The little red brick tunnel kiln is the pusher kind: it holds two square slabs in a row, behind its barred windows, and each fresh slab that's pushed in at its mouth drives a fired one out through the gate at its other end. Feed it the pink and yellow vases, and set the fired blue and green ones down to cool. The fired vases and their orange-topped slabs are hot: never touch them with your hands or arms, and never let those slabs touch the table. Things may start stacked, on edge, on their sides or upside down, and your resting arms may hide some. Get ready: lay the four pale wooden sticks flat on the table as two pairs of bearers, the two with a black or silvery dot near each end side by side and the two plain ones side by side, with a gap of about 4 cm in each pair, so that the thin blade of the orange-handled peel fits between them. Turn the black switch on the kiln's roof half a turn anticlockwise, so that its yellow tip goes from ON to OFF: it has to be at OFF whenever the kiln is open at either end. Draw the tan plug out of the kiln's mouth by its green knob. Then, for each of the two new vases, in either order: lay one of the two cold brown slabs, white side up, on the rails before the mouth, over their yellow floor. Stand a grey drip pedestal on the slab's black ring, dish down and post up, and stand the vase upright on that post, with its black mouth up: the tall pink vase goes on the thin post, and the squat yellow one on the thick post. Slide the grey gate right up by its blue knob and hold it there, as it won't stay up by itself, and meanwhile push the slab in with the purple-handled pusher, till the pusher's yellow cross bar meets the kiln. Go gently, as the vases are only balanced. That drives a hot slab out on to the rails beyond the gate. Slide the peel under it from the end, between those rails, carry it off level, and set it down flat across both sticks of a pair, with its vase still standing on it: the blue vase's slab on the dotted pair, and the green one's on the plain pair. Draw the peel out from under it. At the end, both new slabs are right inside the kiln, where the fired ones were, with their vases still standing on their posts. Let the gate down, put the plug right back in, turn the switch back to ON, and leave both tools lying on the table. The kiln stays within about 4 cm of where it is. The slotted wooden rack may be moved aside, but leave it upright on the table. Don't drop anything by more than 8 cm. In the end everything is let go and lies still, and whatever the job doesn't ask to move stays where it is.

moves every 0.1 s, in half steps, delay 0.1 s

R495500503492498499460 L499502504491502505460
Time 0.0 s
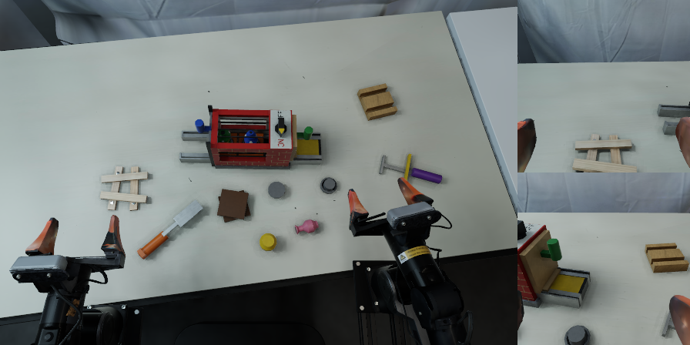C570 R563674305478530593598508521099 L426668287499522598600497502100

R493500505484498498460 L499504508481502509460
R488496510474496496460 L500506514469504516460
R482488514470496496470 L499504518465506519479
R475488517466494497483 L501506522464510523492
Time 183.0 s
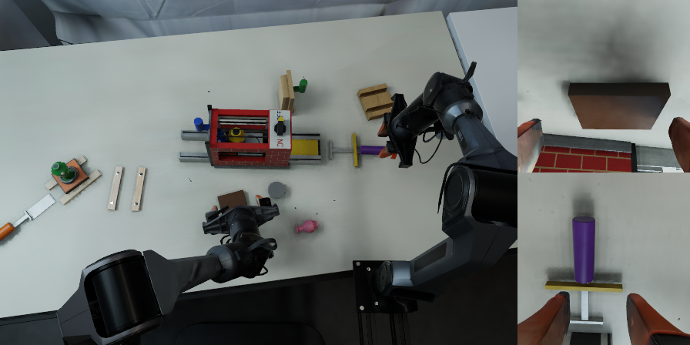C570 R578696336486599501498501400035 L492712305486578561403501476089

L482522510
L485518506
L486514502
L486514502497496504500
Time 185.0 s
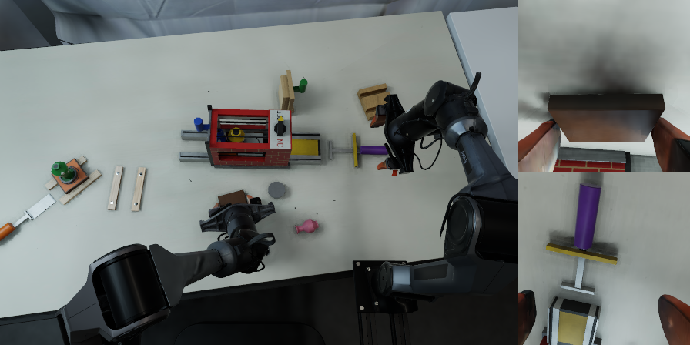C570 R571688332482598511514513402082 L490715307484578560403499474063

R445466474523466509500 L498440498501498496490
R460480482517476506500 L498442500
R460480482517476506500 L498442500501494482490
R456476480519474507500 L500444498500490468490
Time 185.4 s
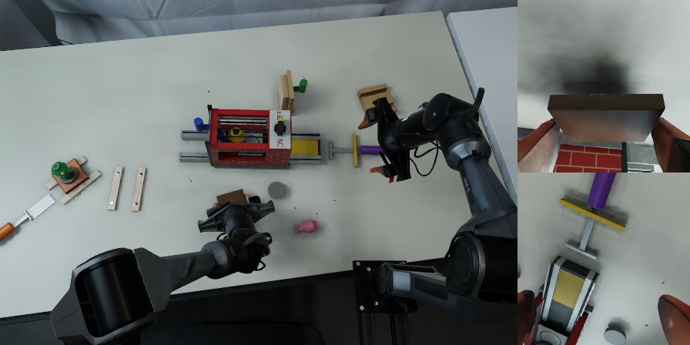C570 R564682329475595519528525407082 L490710306485580559404501473063

R449468475523468507500 L501444494498488457490
R445466472525466510500 L503446492497486453490
R445466472525464510500 L503448492497486451490
R446468470523464509500 L503448490497486451490
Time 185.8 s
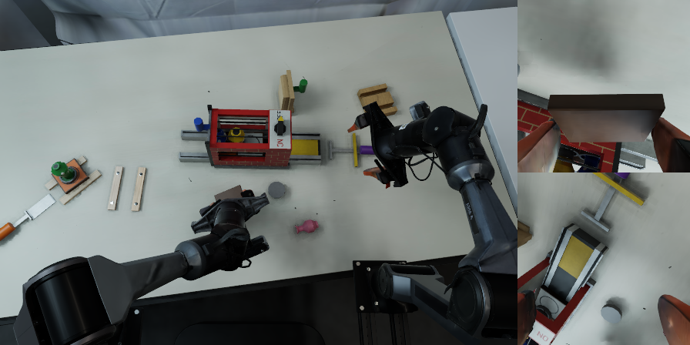C570 R557676325468591526541538417082 L489702305498582557408521466063

R444468470523464509500 L503446490497486451490
R444468468523464509500 L505446491497486451490
R444468466523464509500 L505446491499486451490
R444468466523464509500 L505446491499486451490
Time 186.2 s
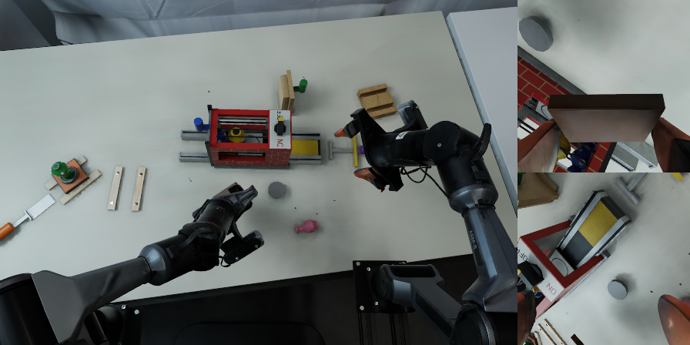C570 R549670321459585532553551432082 L489695303513582555420542457063

R444470466523464509500 L505446491497486449490
R444470468523464509500 L505444491497486449490
R444470468523466509500 L505444491497486449490
R444470468523466509500 L505442491497488449490
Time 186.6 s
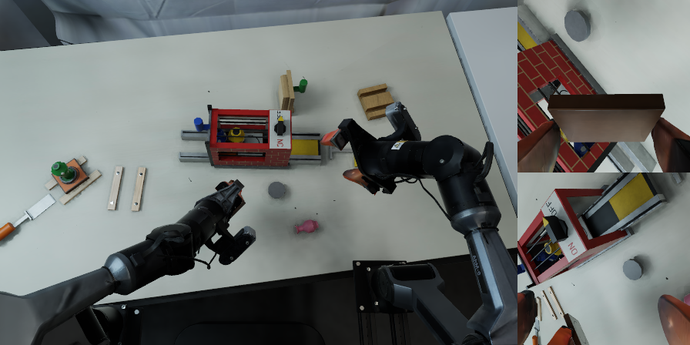C570 R541664316449578535561562451082 L488688302529578556437559450063

R446470466523466509500 L505442491497488449490
R446470468523464509500 L508440489497488449490
R446470468523464507500 L508440489497488447490
R446470468523466507500 L508438489497488447490
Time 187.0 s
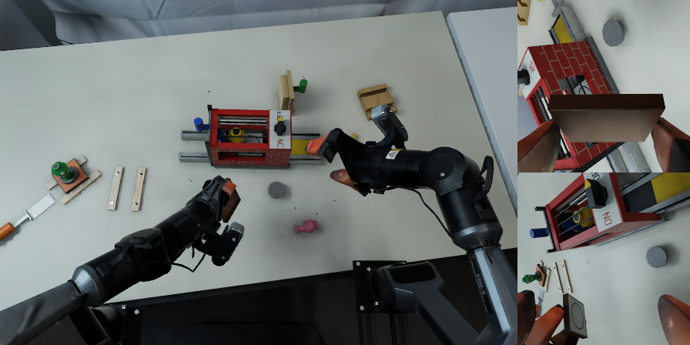C570 R533658312439571535566570472082 L488681300543570557459572444063

R448468468525466510500 L506438489497490447490
R447466472527468510500 L506436489497492447490
R447466474527468510500 L504436488495492447490
R449468475527468510500 L504434488495492447490
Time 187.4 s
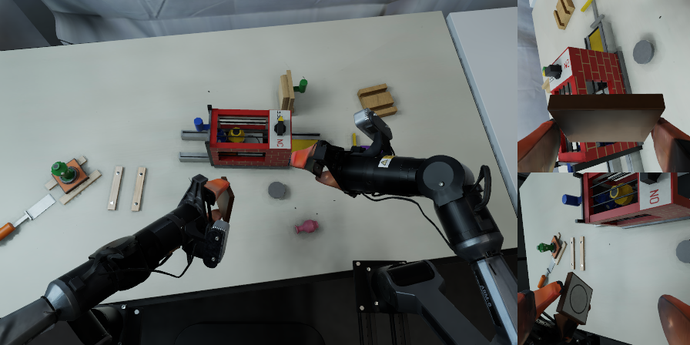C570 R525653307430564531566575494082 L488673298556558559483578440063

R449466475527468510500 L504434488495494447490
R449464475527468510500 L504432486495496447490
R449464477529468510500 L504432484495498447490
R448462479529468512500 L504432484495498447490
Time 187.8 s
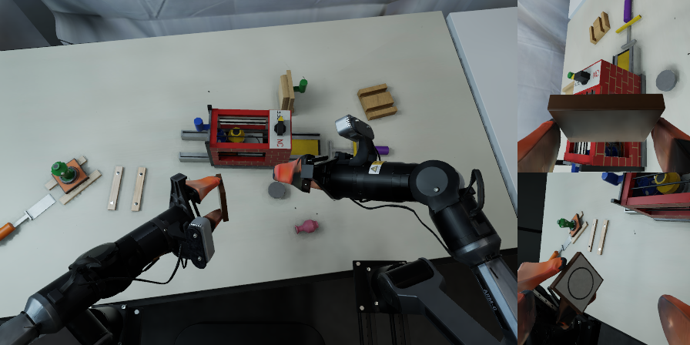C570 R517648301422557525561577516082 L487665297566544561508577436063

R448460479529468512500 L502434484497498447490
R446462478529470512500 L500432484497498447490
R446464478527470510500 L498430484496500445490
R448466481527470510500 L498430484495500447490
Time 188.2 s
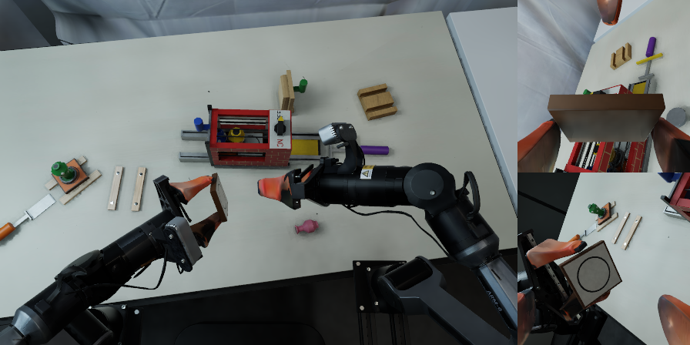C570 R509642296414549517551576539082 L487657295574527562529569434063

R463478491517480506500 L502446486497502461490
R467482493515482506500 L502450488499502465490
R469484494513484506500 L499454490499502467490
R467482493515484506500 L497452490499504467490
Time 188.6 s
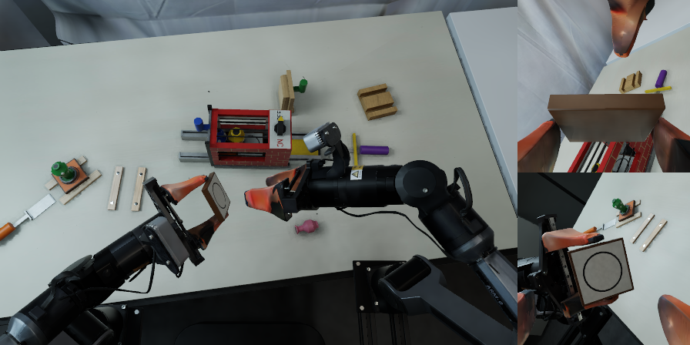C570 R504638293411544511543573553082 L487652293577515562543560432063

R472486496511488506500 L499456490500504472490
R476488499509490505500 L499460490499504476490
R478490499507492505500 L502466488501504480490
R478490499507490505500 L499468490501504480490
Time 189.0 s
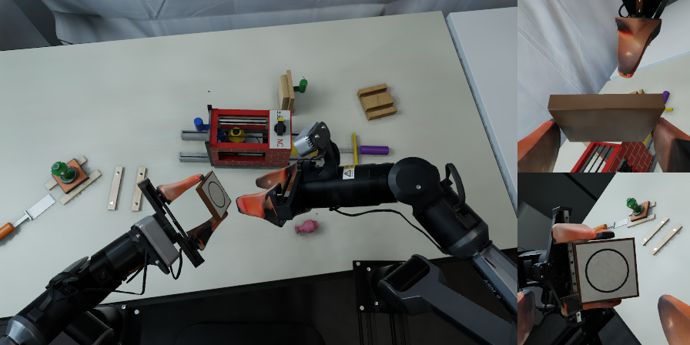C570 R501637291410542506537570561082 L486648292579507561549552430063

R478492499509490505500 L499466492501504478490
R478492499509490505500 L499466492501504478490
R482494497506492503500 L499470492501502482490
R486496502 L501476494502502488490
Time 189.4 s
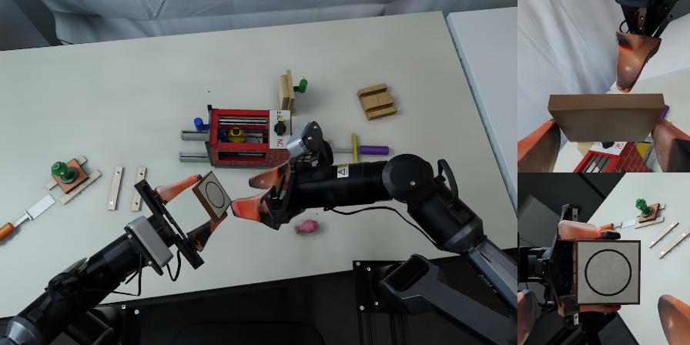C570 R498636290409540503532568565082 L486645292580501560553547429063

R490498503 L501480496503502492490
R492500503 L501480494503502492490
R491500505 L503480492503502494490
R491500505 L503482492505502495490
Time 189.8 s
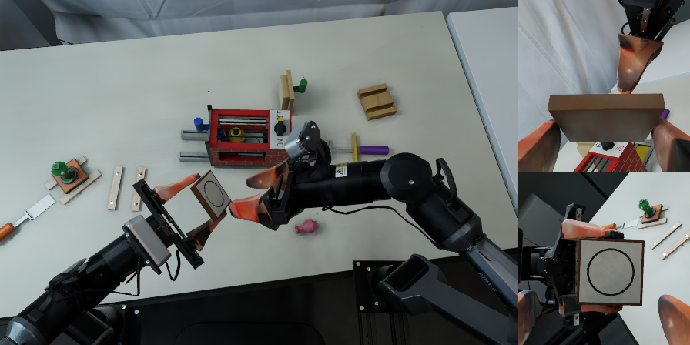C570 R498635290408540502532568566082 L486645292580500561554545429063

R494500503 L501484496503502494490
R495500503 L500490498
L500492498
L502494498
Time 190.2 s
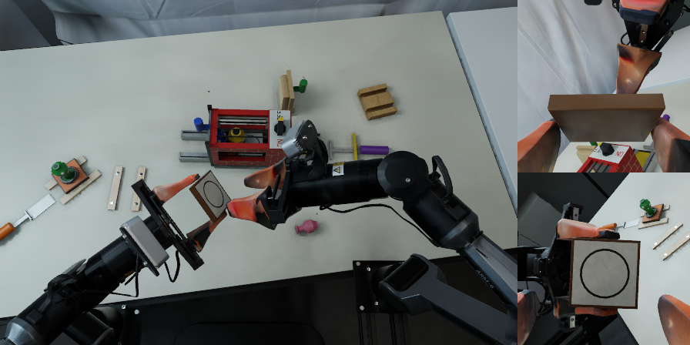C570 R497635290408540502531568566082 L486643291580497560555544429063

hold
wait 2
R482508501
R467514501
R467516503
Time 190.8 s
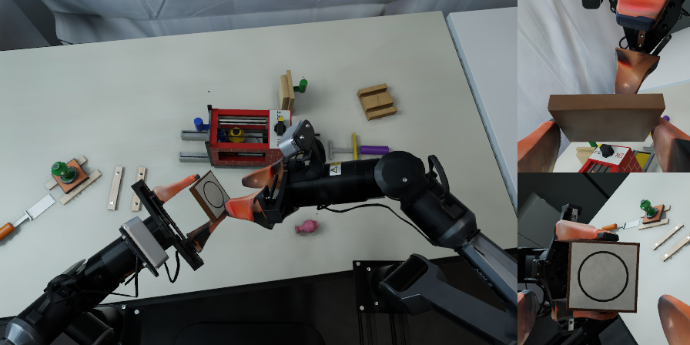C570 R495636290408540502531568566082 L486643291580497560555544429063

R469514504500504500500
R473512504
R475510503
R481510503
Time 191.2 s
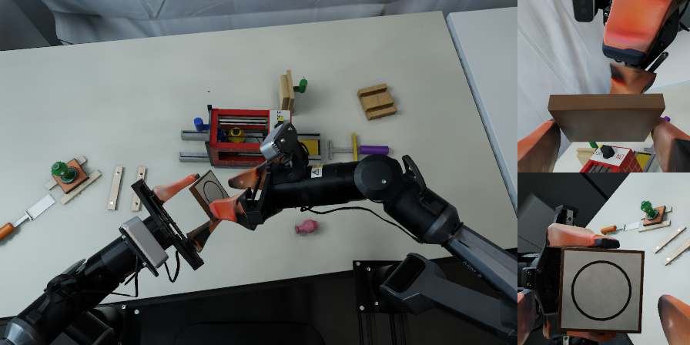C570 R490638291408540503532568566082 L486642291580496560555544429063

R484508502
R484506502
R484504500
R484504502
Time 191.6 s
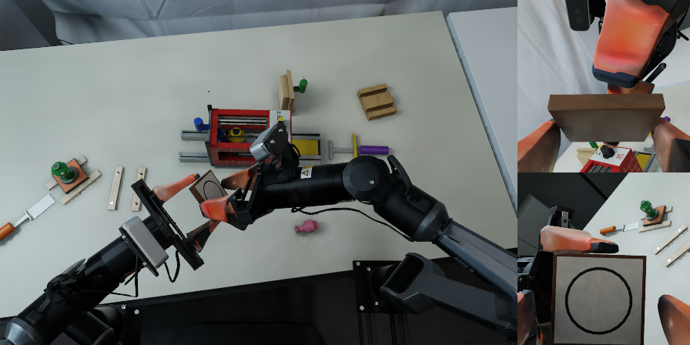C570 R487640291408540503532568566082 L486642291580497560555544429063

R490504501
R496502501
hold
hold
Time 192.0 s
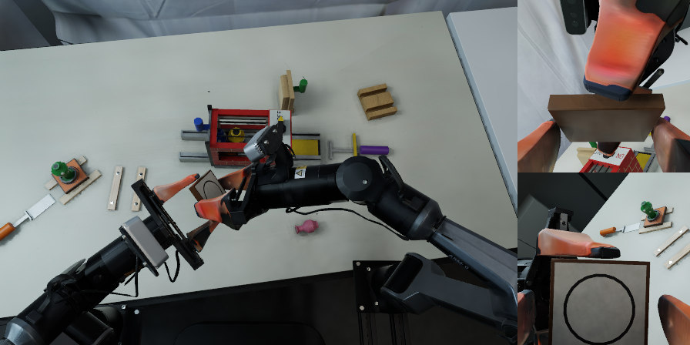C570 R485641291408540503532568566082 L486643291580497560555544429063

hold
R500500500500500500471
R500500500500500500471
R500500500500500500484
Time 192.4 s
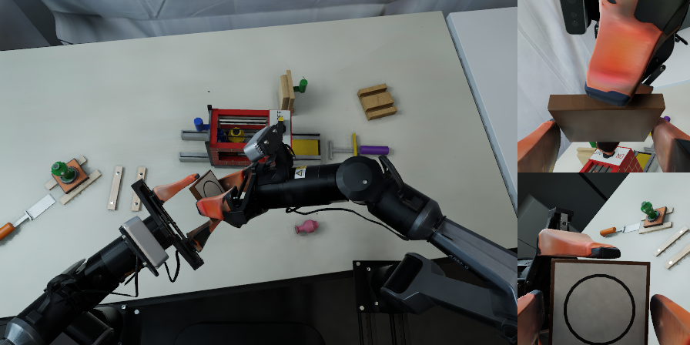C570 R485641291408540503532568566067 L486643291580497560555544429063

R500500500500500500491
R500500500500500500491
R500500500500500500491
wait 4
L500500500500500500515
L500500500502500500515
